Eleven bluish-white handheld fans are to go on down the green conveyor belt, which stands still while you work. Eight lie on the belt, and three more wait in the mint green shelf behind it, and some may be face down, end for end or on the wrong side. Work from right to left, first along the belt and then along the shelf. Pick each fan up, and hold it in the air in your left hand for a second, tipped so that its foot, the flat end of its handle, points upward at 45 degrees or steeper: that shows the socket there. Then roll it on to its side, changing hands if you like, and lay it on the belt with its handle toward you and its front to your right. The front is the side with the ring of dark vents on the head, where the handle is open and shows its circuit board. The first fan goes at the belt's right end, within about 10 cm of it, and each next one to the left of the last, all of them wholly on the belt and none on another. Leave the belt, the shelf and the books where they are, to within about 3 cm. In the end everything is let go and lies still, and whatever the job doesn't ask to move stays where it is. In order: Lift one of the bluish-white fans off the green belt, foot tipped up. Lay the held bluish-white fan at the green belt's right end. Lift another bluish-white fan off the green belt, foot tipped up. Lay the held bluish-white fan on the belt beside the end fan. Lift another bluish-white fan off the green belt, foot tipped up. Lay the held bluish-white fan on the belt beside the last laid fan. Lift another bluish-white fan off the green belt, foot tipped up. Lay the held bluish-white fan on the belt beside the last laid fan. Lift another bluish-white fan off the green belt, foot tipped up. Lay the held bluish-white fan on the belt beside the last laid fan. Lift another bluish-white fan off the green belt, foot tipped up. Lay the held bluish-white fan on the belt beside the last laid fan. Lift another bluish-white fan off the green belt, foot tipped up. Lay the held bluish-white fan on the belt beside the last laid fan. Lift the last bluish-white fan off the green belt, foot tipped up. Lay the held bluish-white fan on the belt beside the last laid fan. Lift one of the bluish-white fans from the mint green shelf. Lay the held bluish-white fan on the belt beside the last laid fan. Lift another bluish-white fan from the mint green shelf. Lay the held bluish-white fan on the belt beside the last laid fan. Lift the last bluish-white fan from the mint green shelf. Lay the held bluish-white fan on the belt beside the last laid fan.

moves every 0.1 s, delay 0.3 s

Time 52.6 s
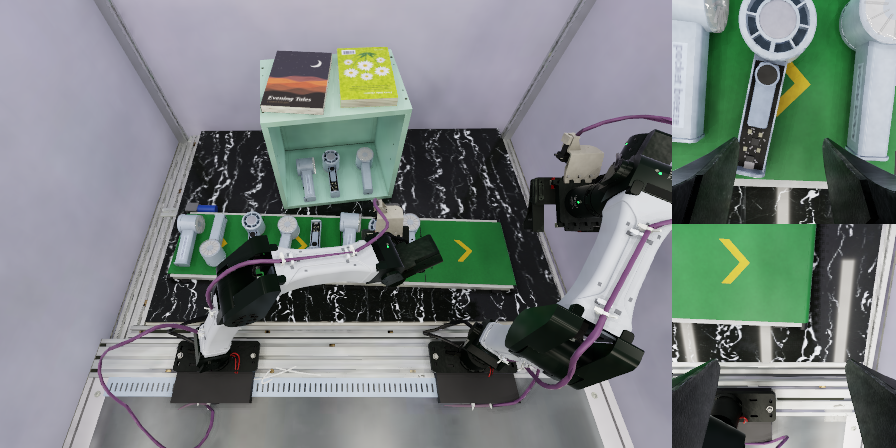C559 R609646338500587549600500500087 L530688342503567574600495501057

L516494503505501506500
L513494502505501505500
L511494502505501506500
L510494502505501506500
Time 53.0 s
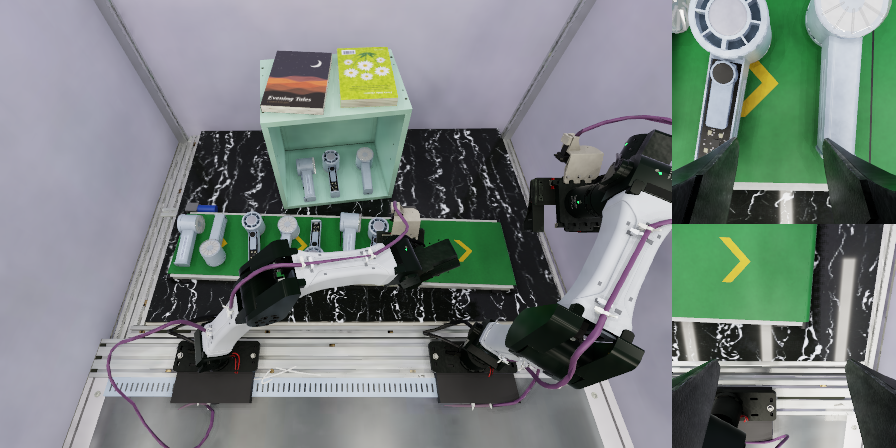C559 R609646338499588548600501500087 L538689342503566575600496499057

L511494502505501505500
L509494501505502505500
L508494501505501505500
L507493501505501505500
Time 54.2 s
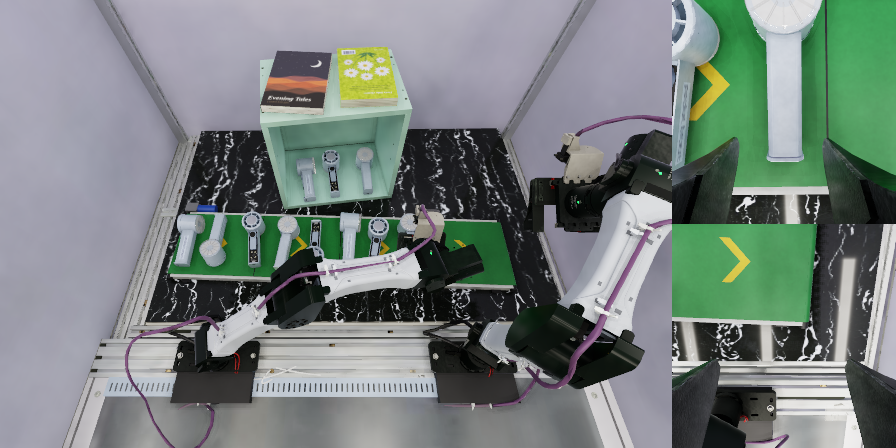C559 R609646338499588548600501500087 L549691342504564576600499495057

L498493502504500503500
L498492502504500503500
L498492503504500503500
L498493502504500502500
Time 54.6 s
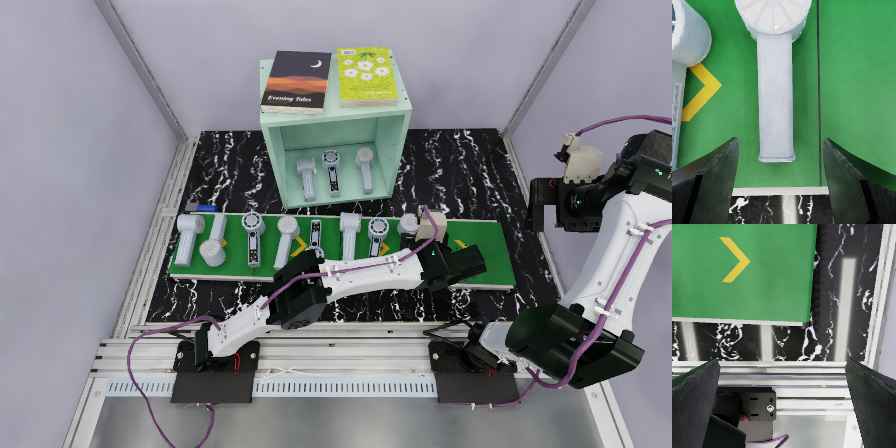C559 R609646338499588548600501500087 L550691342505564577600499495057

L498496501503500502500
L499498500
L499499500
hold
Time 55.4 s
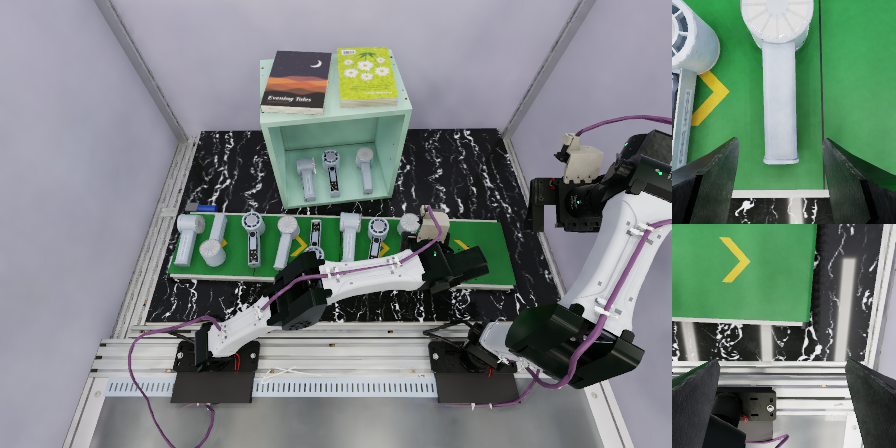C559 R609646338499588548600500500087 L550689342503561579600502495057

L506521510501498495500
L504531511500497496500
L500534509
L500533507499498499500
L498527507
L498521506
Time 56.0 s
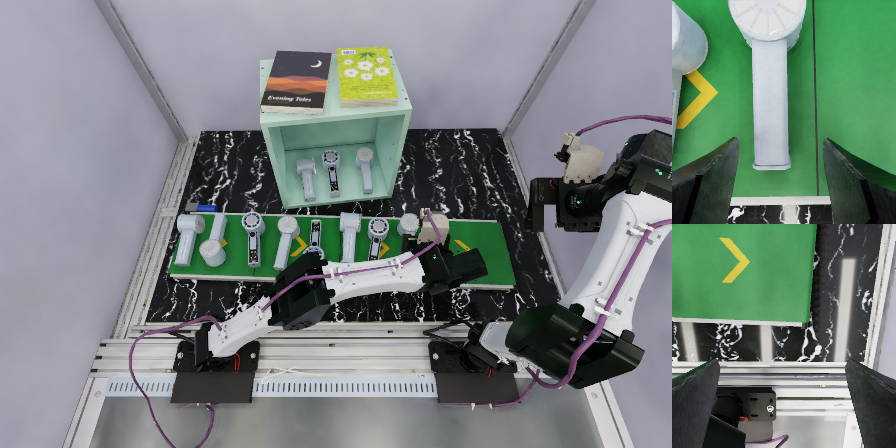C559 R609646338500588548600500500087 L551693343504560580600500495057

L497518505500498499500
L497515505
L497512505499498499460
L495511505499498500460
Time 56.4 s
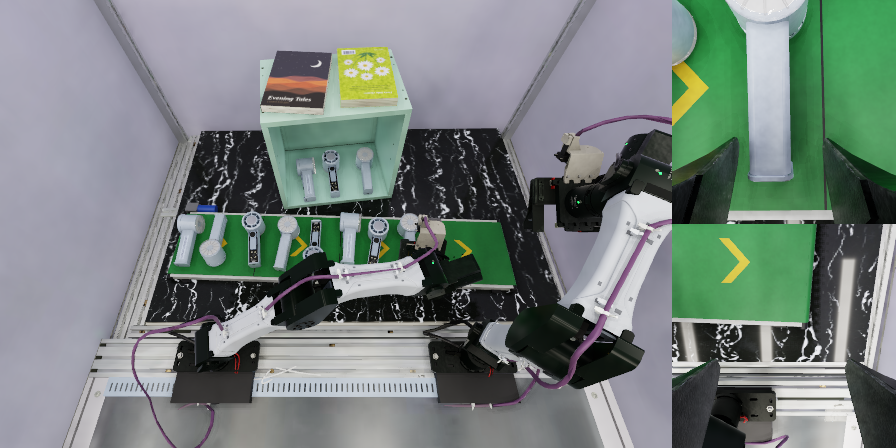C559 R609646338500587548600500500087 L551700343503561579600501495057

R492503504499504503500 L494510504499498500460
R485506507499508507500 L495510504499498500470
R471511508496510511489 L495510504499498500470
R461516506493510515489 L495510504499498500470
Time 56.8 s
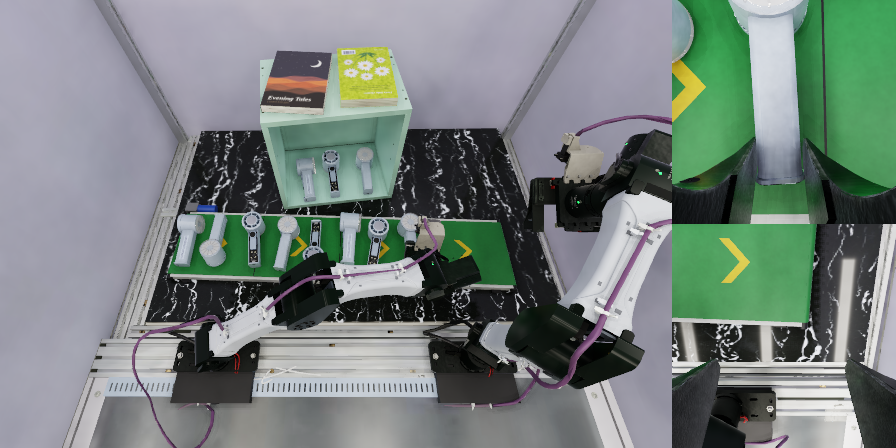C559 R609646338500587548600500500087 L551701343503561580600501495030

R455520503490510517492 L495510504
R453522499487510518492 L491503502498498502490
R452521497485510519492 L488495501498499504490
R454520495484509519494 L485491500497499505490
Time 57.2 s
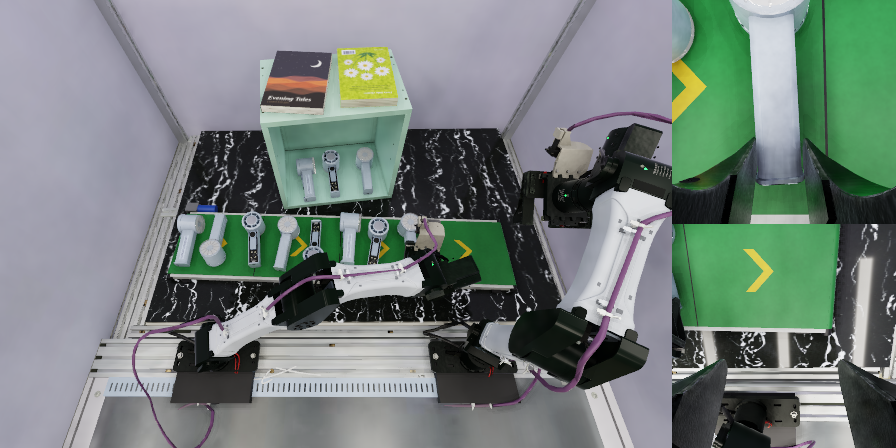C559 R601647341495587548600508496076 L551701343503560580600501495030

R455519491482509519500 L484477498496498505490
R454518488481509519500 L483462496495498504490
R455516487481508518500 L483451494494499503490
R456514486481508518500 L490441491493499496490
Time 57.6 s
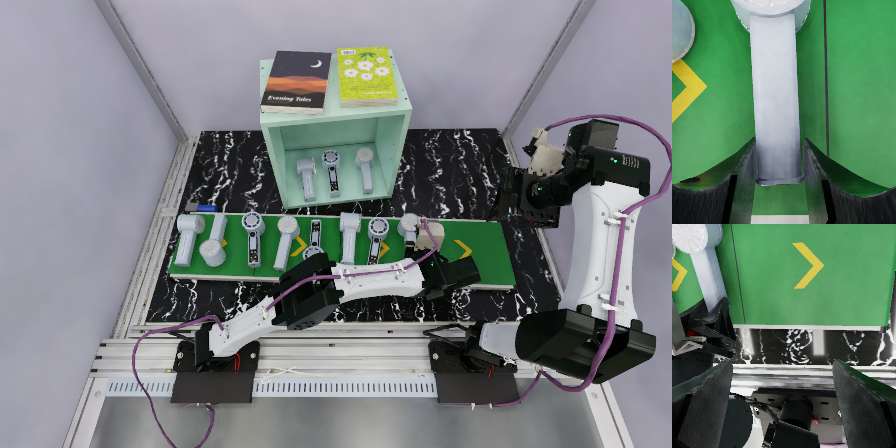C559 R589650343485589542597521489069 L550701343503561580600502495030

R458512485480508518500 L494434486492499491490
R460511485480508517500 L495426483491499487490
R470510485483506513500 L498430487494499487490
R466508484481507515500 L494430482490498482490
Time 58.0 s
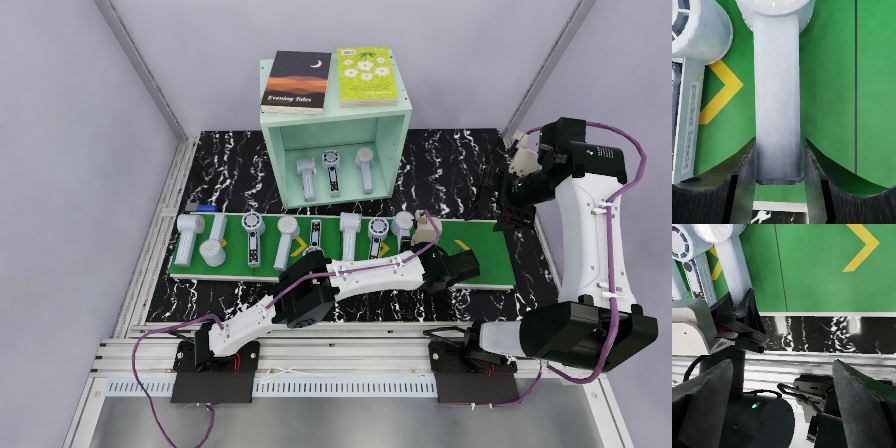C559 R578651344475591534593533481069 L545697342496565576599510497030

R460506482478507517500 L489434478486497479490
R452506481474508519500 L481440472480496478490
R449504481472508521500 L476443470477496478490
R451501480472508520500 L476448470476496479490
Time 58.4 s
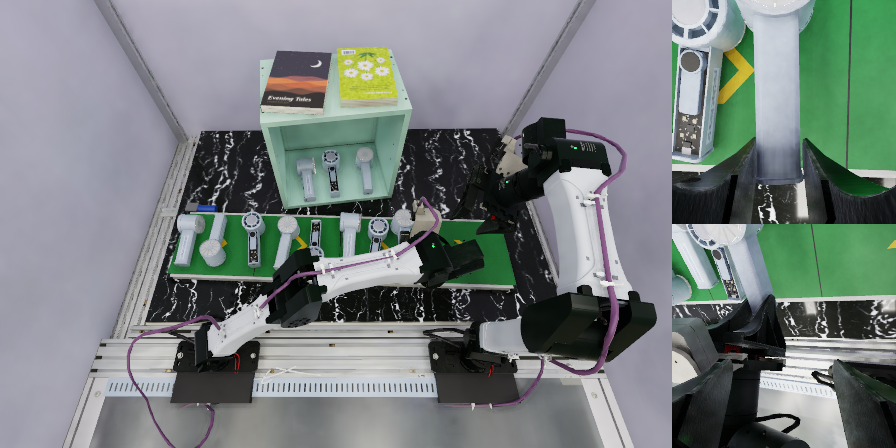C559 R569652343466590526587541473069 L544687339499571570600504497030

R454499480472509520500 L476454469474496480490
R457498480472508518500 L478459469474497481490
R459498480472507518500 L478461468473498482490
R462498480472506516500 L481460470474498481490
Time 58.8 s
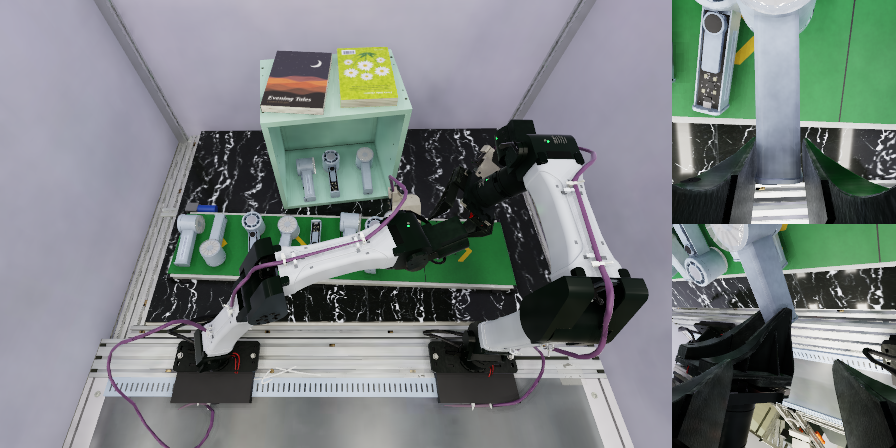C559 R556653341452587512578549461069 L537675334508583556599488504030

R465498479472505515500 L484458470475498481490
R468498479473504514500 L486458471476499481490
R470499479474504513500 L487458472477499481490
R473499480475503512500 L487459471476500481490
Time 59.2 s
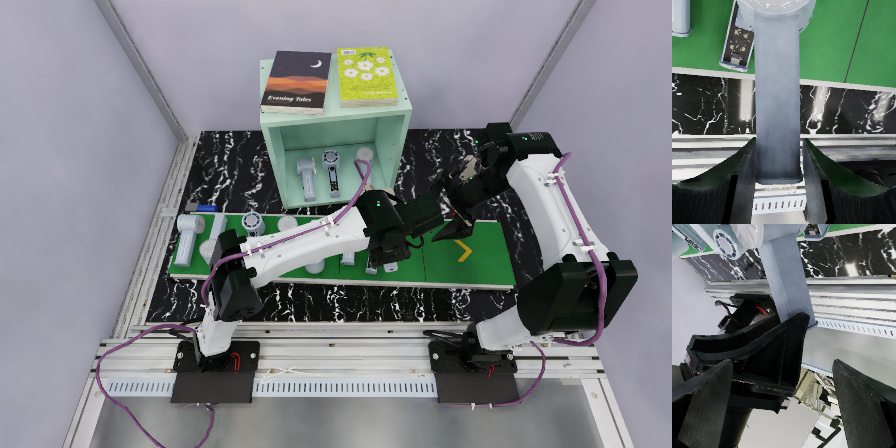C559 R546652340440580501569552449069 L529670329515592536597479513030

R475498481475503511500 L486458470475499480490
R477498483476502510500 L486456470474499480490
R478498482477502510500 L486455470474499479490
R484499483480501507500 L492459473480501482490
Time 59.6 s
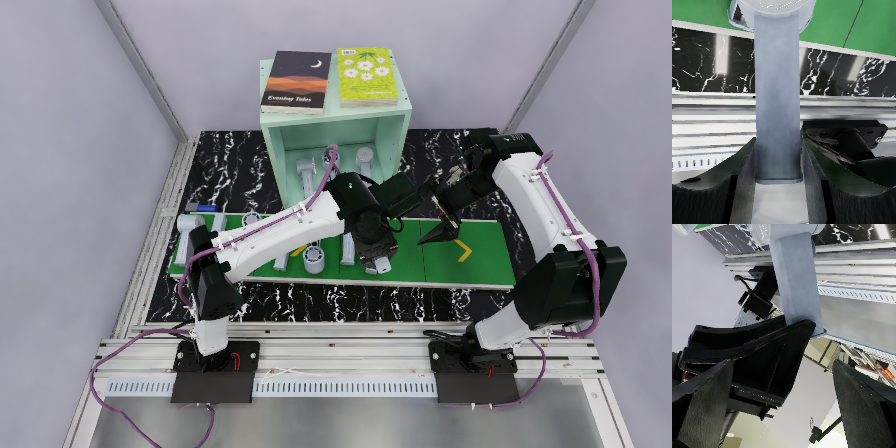C559 R538651338432573491562550440069 L524665326525595518593472523030

R486499483481501507500 L493461474482501483490
R487499484482501506500 L494462476483501483490
R488499485483501505500 L495466478485501484490
R487500485483500505500 L494468483489500486490
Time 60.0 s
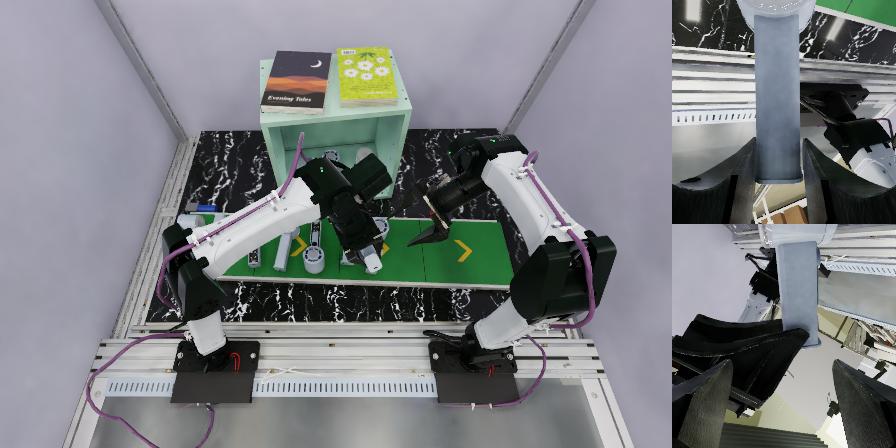C559 R533651337427567484558548434069 L519659324534594502588467534030

R488501487483500505500 L495469487493500488490
R490501488485500504500 L498470486495501488490
R490503487486501503500 L500472486496502489490
R490504487488501502500 L501473485496502490490
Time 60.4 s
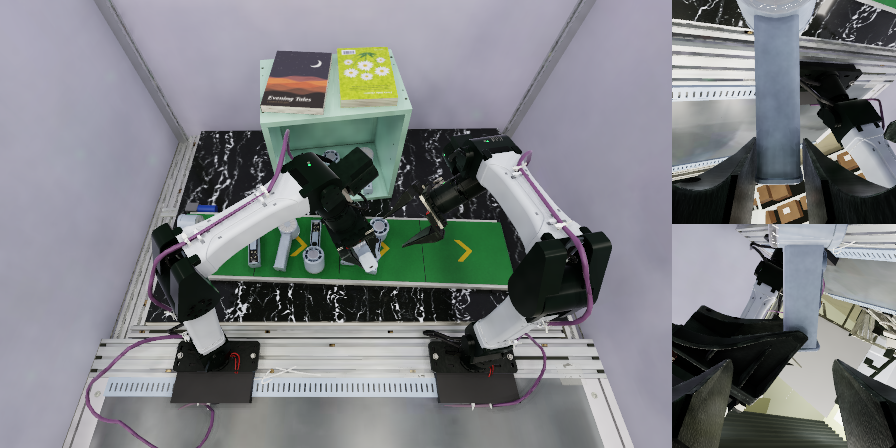C559 R530650336425563481556546432069 L516657323539592493585466540030

R491504487489501502500 L502473485497503490490
R493504486490500501500 L502473485497503490490
R494503484491499501500 L502473485497503490490
R495502483491499501500 L502475486497502491490
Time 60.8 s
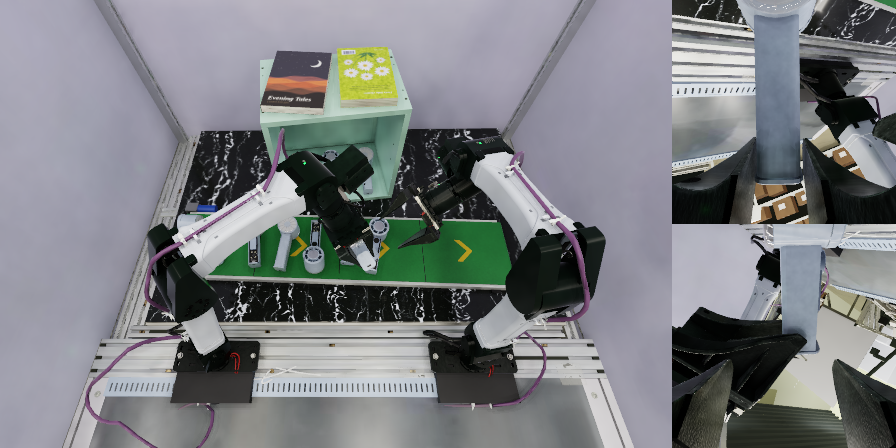C559 R528651336424561478556544429069 L515657323540591492585466541030

R496502483491499501500 L502481489497502493490
R497500485492500501500 L503490493498501496490
R498499486492500501500 L503497497
R498498487492500501500 L503500500
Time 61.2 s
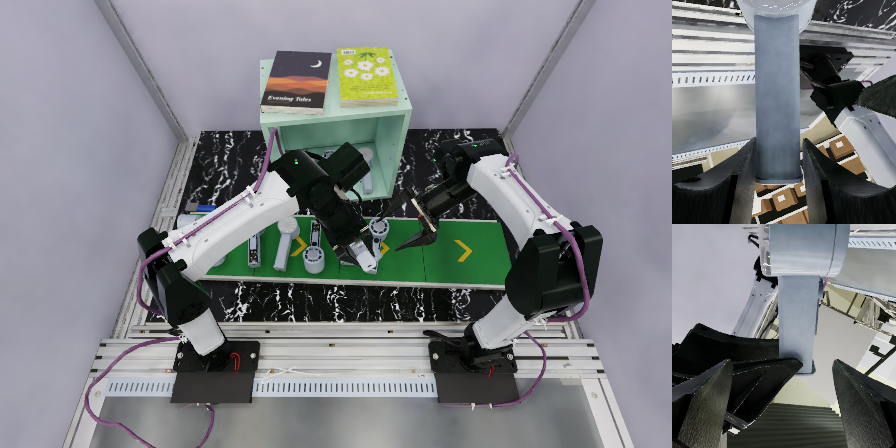C559 R527652335424561476557543429069 L515652320546588491583461540030

R498498487492500501500 L503501501
R498498488493500501500 L502501501
R499497490495500501500 L502501502
R500496493497500501500 L502501503
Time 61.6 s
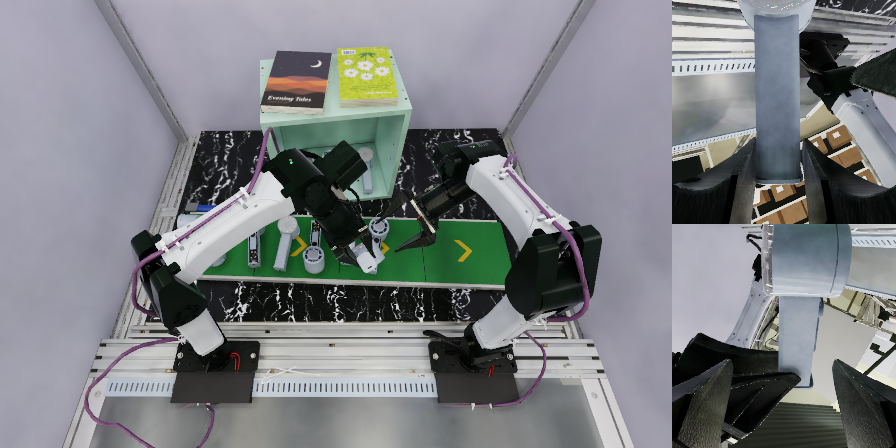C559 R527653334424561475557541429069 L515650319548587489582460541030

R500496496 L502501503
R500497498 L502501502
L501502502
L501503502
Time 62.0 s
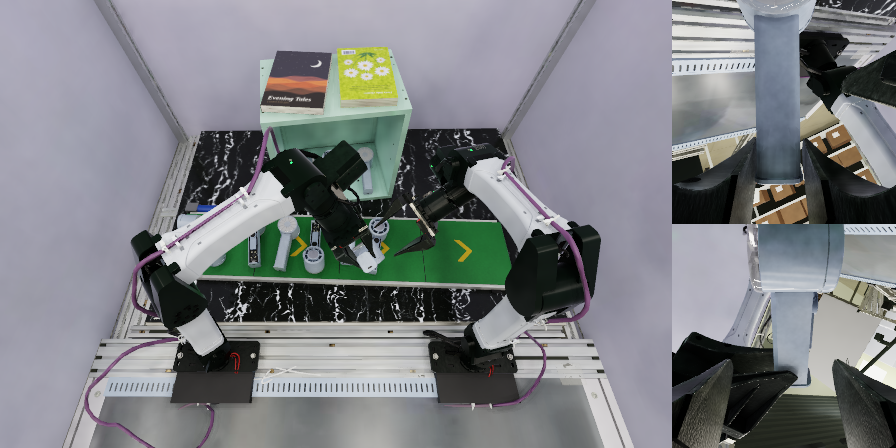C559 R526653332424559473556539427069 L515649319548587489582460541030

L501503502
L501503502
L501502501
L500501502
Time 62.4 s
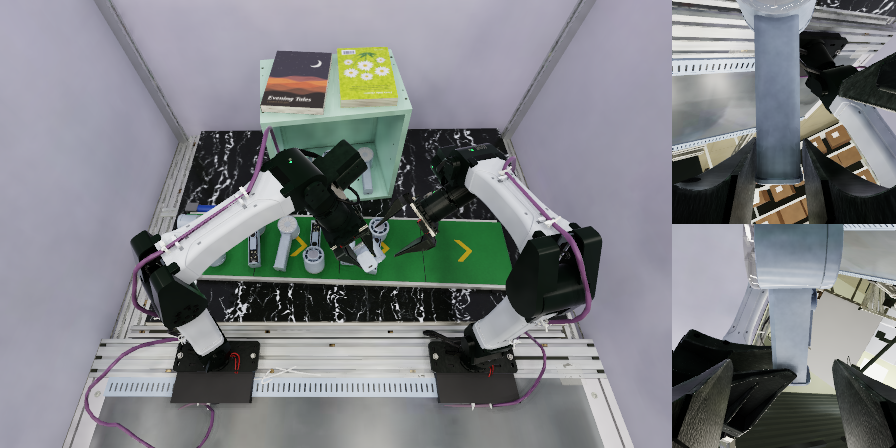C559 R526652331424558472556538427069 L516649319548587489582459541030

hold
hold
R493506502501501501500
R485512503502503503500
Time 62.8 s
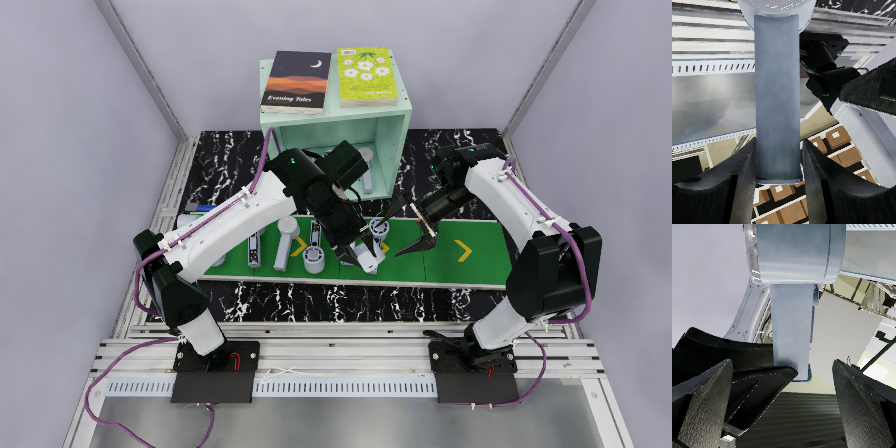C559 R526652331424558472556538427069 L516650319548587489582460541030

R480517498501503503500
R477518496502503503500
R478514497503502502500
R480511499503502502500
R483508501503502502500
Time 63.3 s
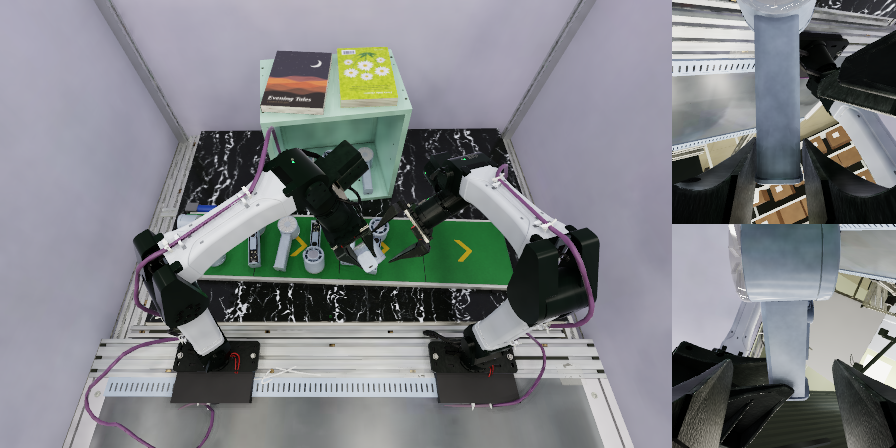C559 R523656329424558471556537425069 L516650319548587489582460541030

R485507501503502502500
R488505500502501501500
R489504500
R493502501502500501460
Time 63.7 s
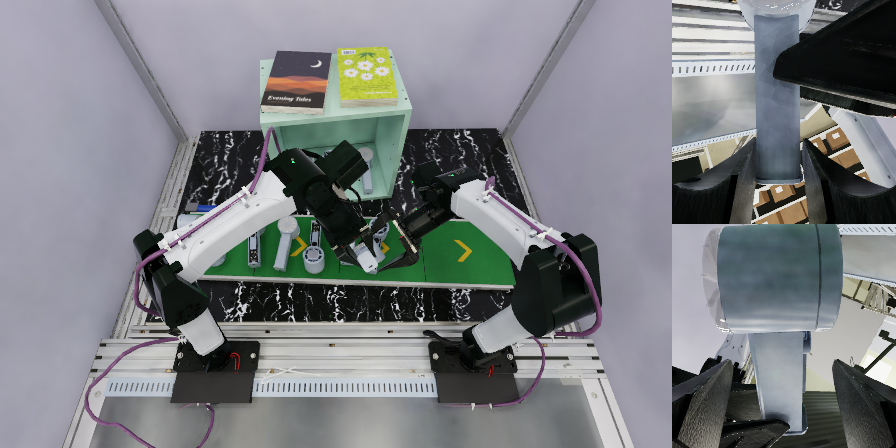C559 R517660326424558471556537425069 L516650319548587489582460541030

R497502501502500501460
R499501502502500501460
R500501502502500501463
R500501502502500501463
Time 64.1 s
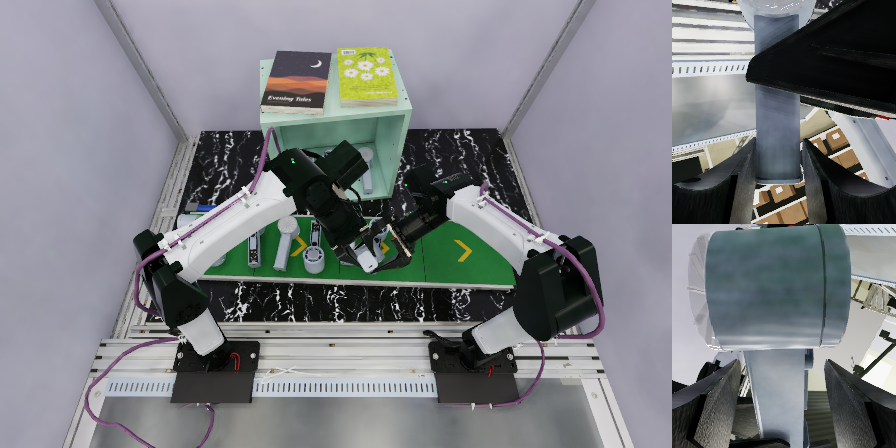C559 R515661324423557471556536425048 L516650319548587489582460541030

R500501502502500501463
R500501502 L500500500500500500529
R500501502 L500500500500500500529
R500501502 L500500500500500500528
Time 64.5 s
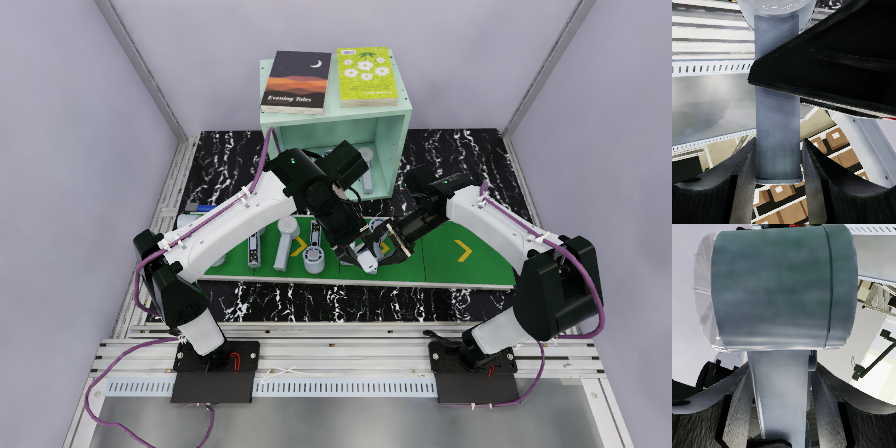C559 R514661324423557471556536425038 L516650319548587489582460541030

R500500502 L499501499
R499499503503500501490 L498502498
R500499502 L498502498
L498502498
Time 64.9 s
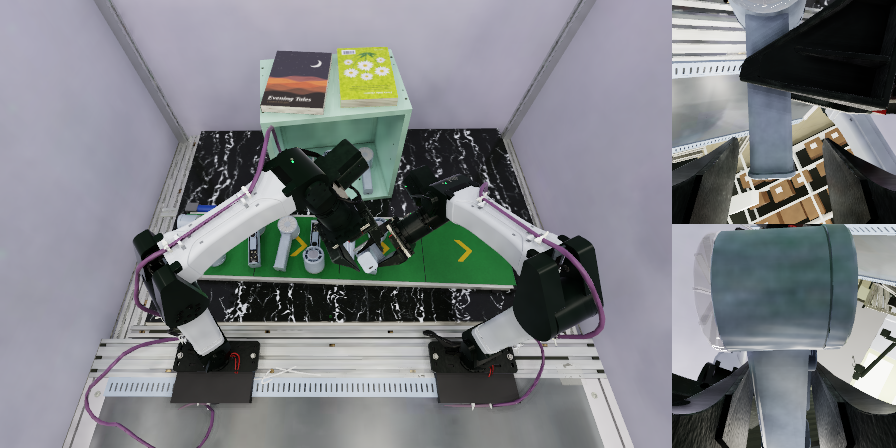C559 R515661324423557470556536425038 L516649320549587490582459540058

L488499503499502503500
L479496508499504504500
L477495522504504504500
L479498534508503504500
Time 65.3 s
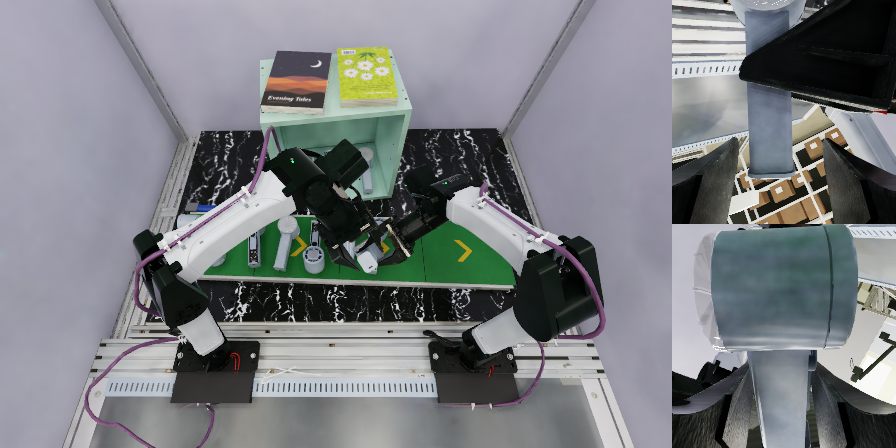C559 R514661325423557471555538426038 L516649320549587490582459540058

L484503534510503505500
R514504498504496496490 L496516527515503507500
R528508495507492491490 L506525520520502509500
R541511498509489487490 L510530513522502509500
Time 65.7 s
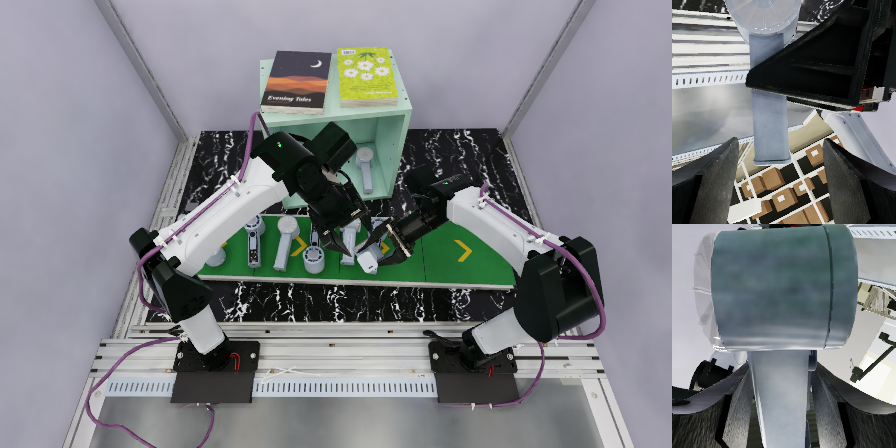C559 R514661324423557472555538426038 L512646328549587495581457539058

R548511503511489486490 L512531509522503509500
R549511506511488486490 L509524509522503508500
R550515506509488485490 L507516512523503506500
R550517507508488484490 L506512511523503505500
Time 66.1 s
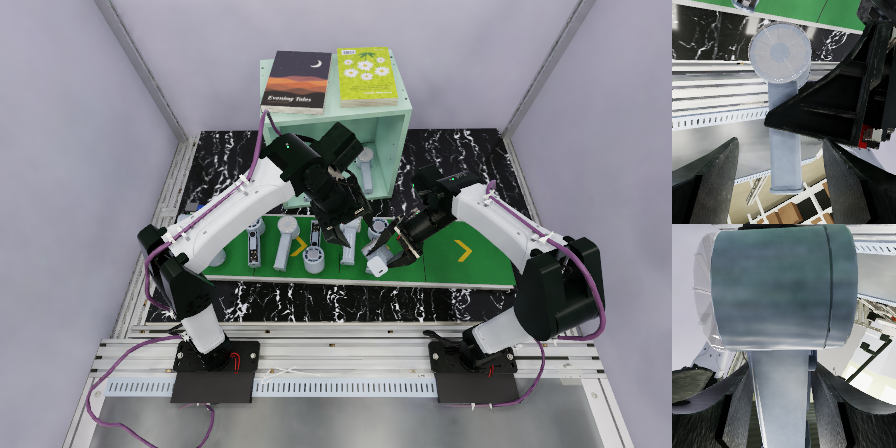C559 R521663324428563473561540432038 L513652333542591507585458531058

R550517508508489484490 L505512510523503505500
R551516510509489484490 L505513510523503506500
R551516511509489484490 L505513510523503506500
R548515511509490485490 L505512511522503506500
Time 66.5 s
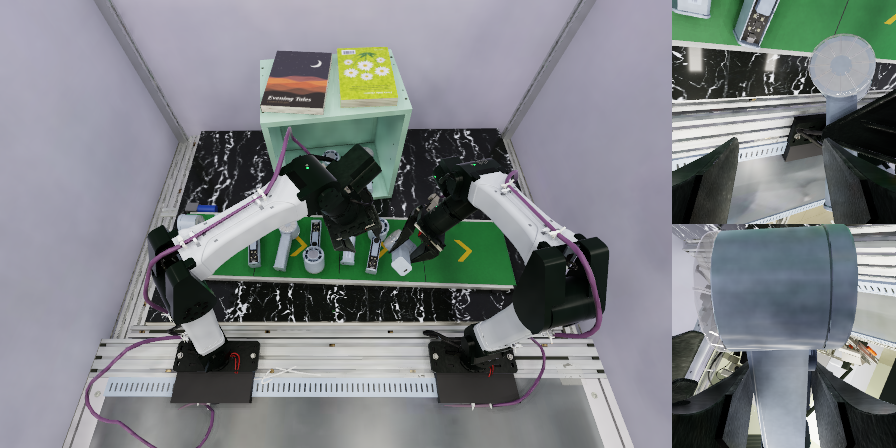C559 R535666328437575477571542443038 L516659334535591522589460521058

R548515513509490485490 L504512512523503507500
R548514515510490484490 L504511513524503507500
R544512516510491485490 L503510512523503506500
R546512516510491485490 L503510511523503506500
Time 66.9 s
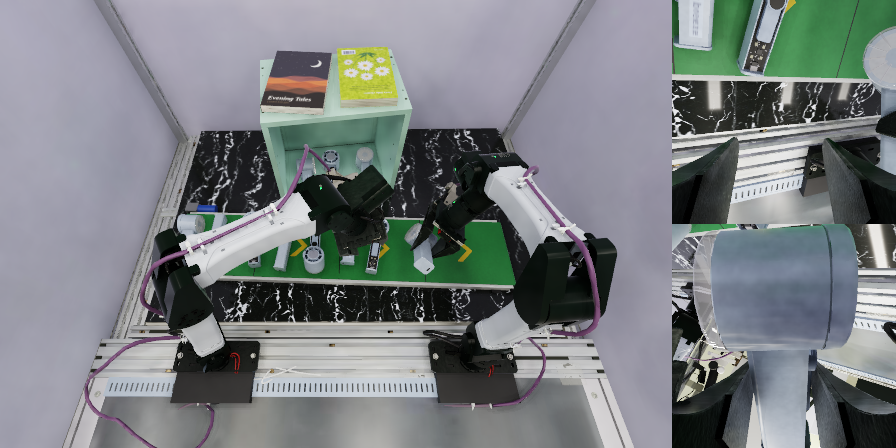C559 R548669333448584484579540454038 L518665335530588535592464511058

R548513517511491484490 L502509512523502506500
R547512517511491484490 L502506512522502506500
R549512519512491484490 L502506512522502506500
R550511520513490483490 L502507513522502506500
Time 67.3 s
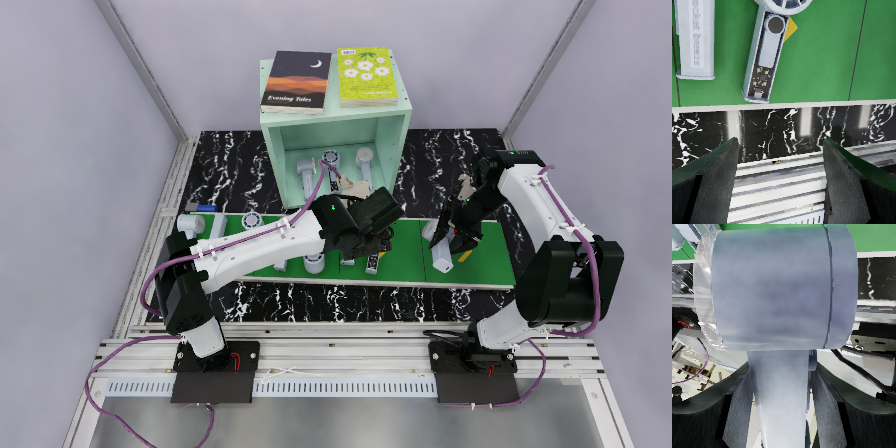C559 R560672336459591491586535464038 L520671336526583549595469502058

R547509519513491484490 L500509512520501507500
R549509519514491483490 L500510511520501507500
R550509518514491483490 L501511511521501508500
R541507514511493485490 L499512510518501507500
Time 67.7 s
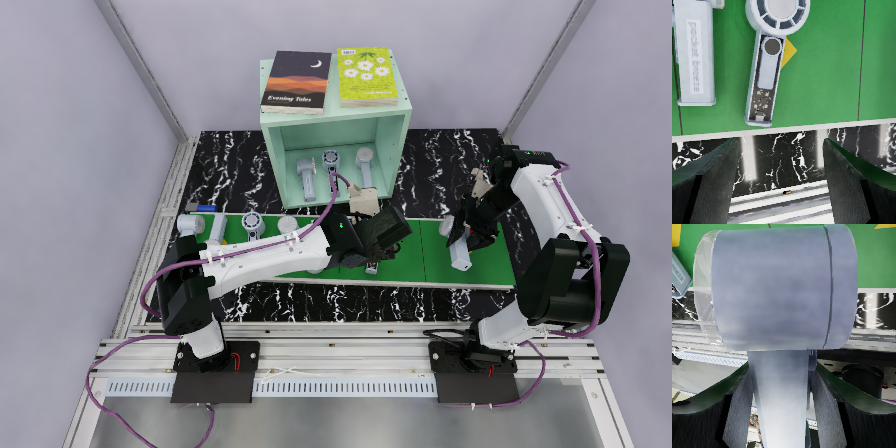C559 R573676340470596499592528474038 L522674337524575561596474494058

R542507512511493485490 L499514509517501508500
R542508512511493485490 L499516510518501509500
R545508512512493484490 L499518510518501510500
R547507513512494484490 L499520509518501510500
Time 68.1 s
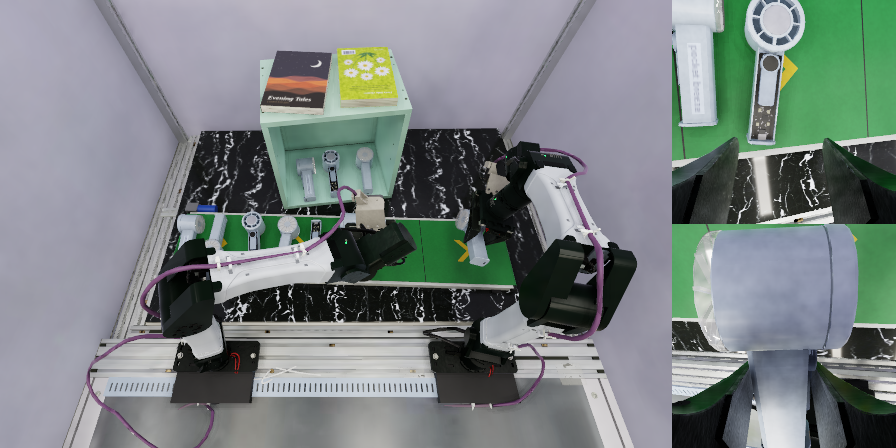C559 R584677345481598510596520483038 L523676338523566571597479488058

R543506514512493484490 L498517509518500510500
R540505515512494485490 L498514509518500509500
R535509514511495487490 L498512509517500508500
R532511514510496488490 L497512508515500508500
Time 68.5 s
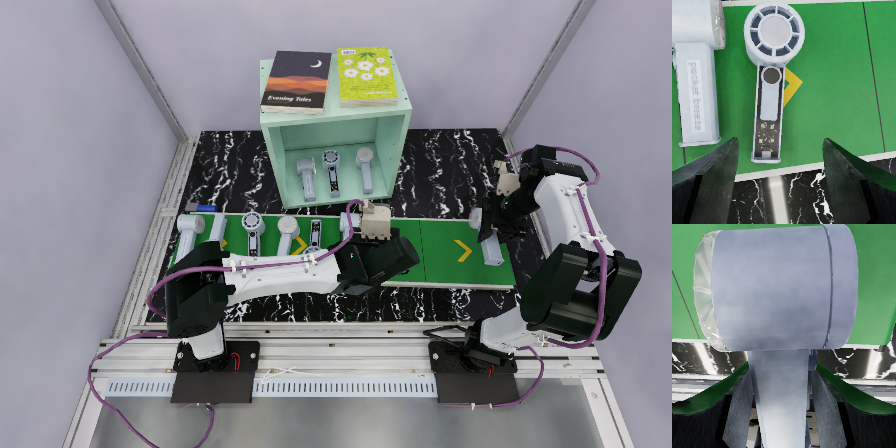C559 R595680347490598519599512490038 L524680340521558579598486484058

R525514512508498490490 L495515505512500508500
R521516510506499492490 L493519502509500508500
R516516509505501494490 L492516500507500507500
R514516507504502495490 L492513499505499506500
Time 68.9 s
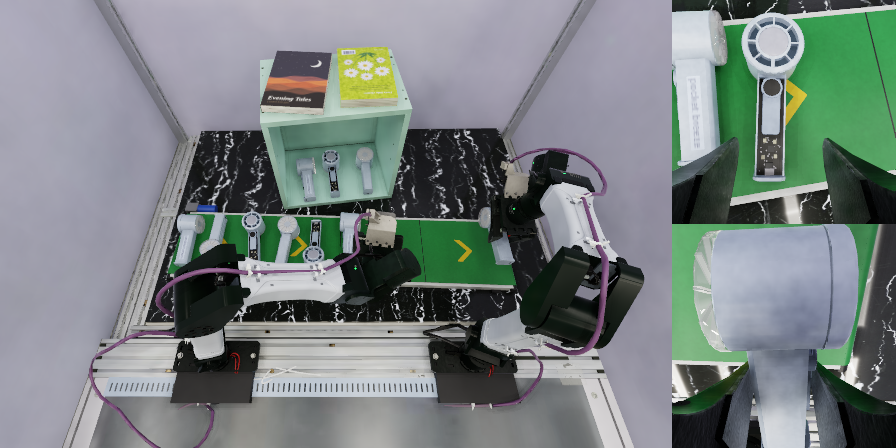C559 R602683349496596528600505496038 L525683342520549585598493481058

R511515507503502495490 L493508500504499504500
R509515507503502496490 L493506501504499504500
R509514506502502496490 L493507500504499504500
R509514506502502496490 L492508500503499505500
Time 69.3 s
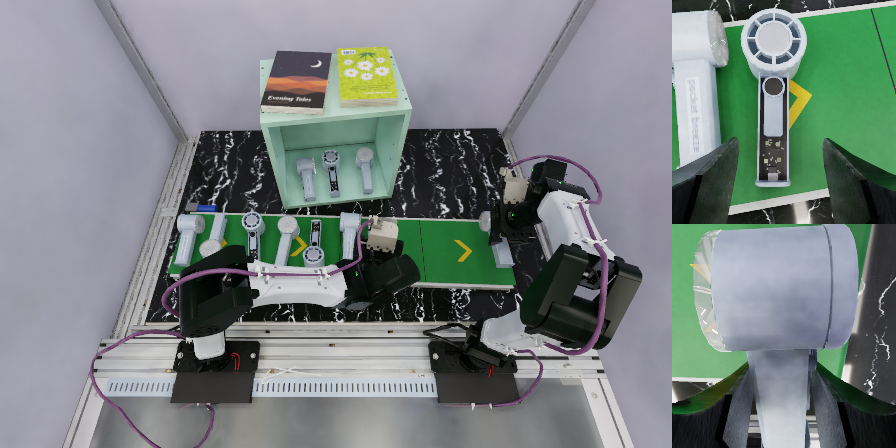C559 R604688349498595530600503497038 L525686342520547586598497479058

R509511506501502496490 L493507500503499504500
R509511506501502496490 L495505500502499503500
R509511505501502496490 L497502500
R508512504500502497490
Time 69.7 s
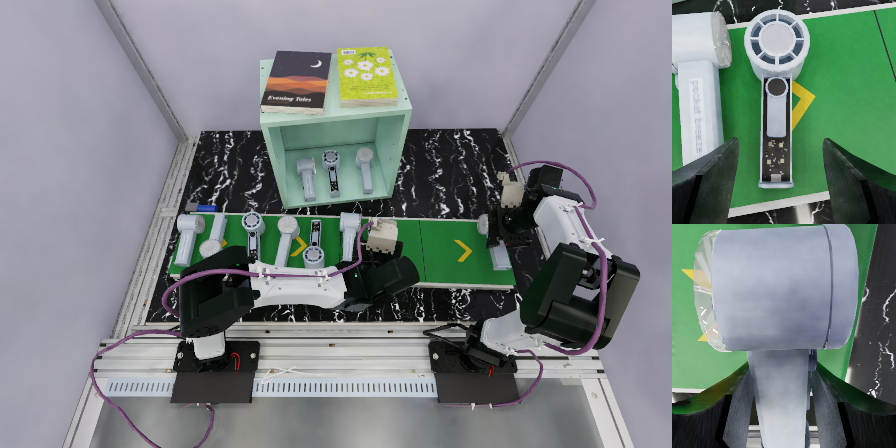C559 R604692349498595531600503497038 L524686342519545587598499480058

R507512501498502497490
R507511500498502498490
R506513499497502498490
R506512499497502498490
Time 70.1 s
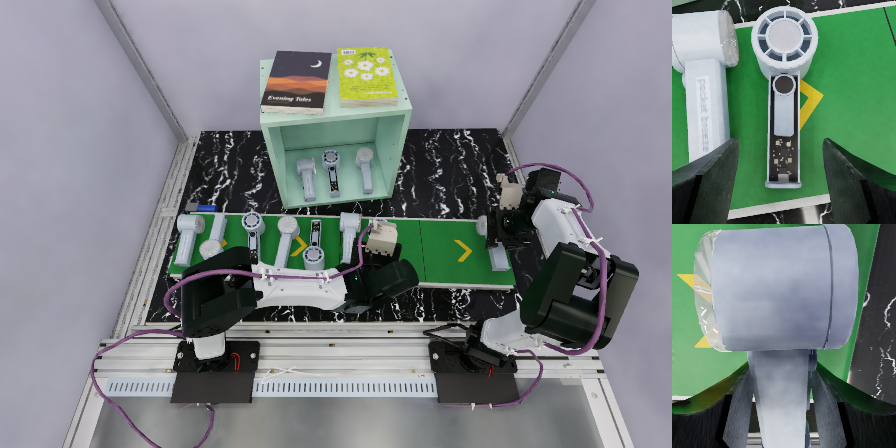C559 R604694349499595532600502497038 L523687342517544588598501480058

R506511500497502498490
R507509501498502498490
R507509501498502497490
R507509501498502497490
